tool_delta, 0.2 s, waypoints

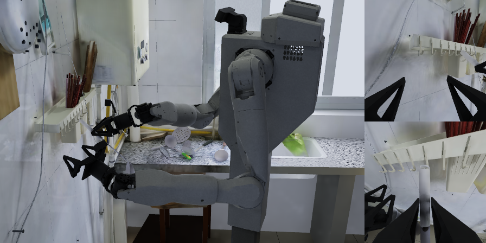R -336 550 1389, -93 28 -26, -21 21 96, 26. L -371 569 1237, -81 -38 44, 48 0 88, 89. Camera 1078, 0 34 94, 100 0 0

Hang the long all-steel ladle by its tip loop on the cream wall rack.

R499503504501500500474 L500500500500500500499
